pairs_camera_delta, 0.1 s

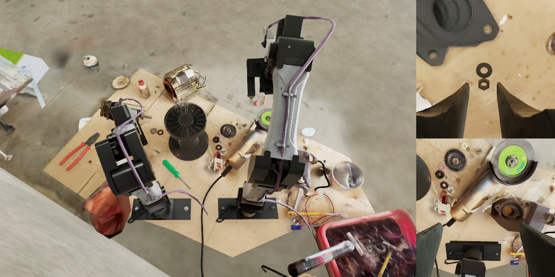R 174 -132 734, -1 1 100, 100 -2 1, 87. L -287 27 995, -20 5 98, 90 -39 20, 31. Camera 906, -1 -47 -88

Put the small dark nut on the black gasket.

R: position x=+0 y=+0 z=+0 | L: position x=-1 y=-4 z=+6 rotation rx=-0.4 ry=+1.1 rz=+0.4 grip=+1
